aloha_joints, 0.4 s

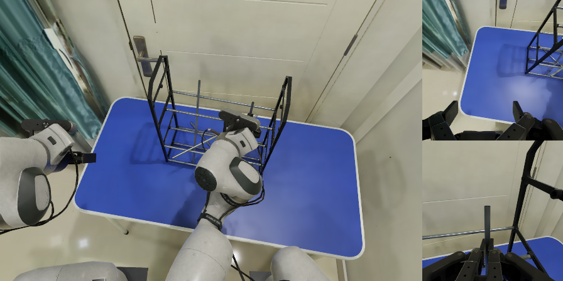R joints -52 -61 80 -154 -1 178 66, 540 -170 329, 83 -41 -38, -43 -90 5, 8. L joints 8 -63 4 -164 -3 127 11, 345 357 376, 46 -1 -89, -1 -100 1, 89. Camera -4 -36 1130, 49 0 -87, 3 -100 2
[0.138, -1.100, 0.069, -2.854, -0.046, 2.210, 0.200, 1.00, -0.905, -1.058, 1.398, -2.691, -0.013, 3.104, 1.143, 0.10]

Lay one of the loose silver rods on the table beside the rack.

[0.138, -1.100, 0.069, -2.854, -0.046, 2.210, 0.200, 1.00, -0.854, -1.032, 1.308, -2.668, -0.035, 3.038, 1.105, 0.00]
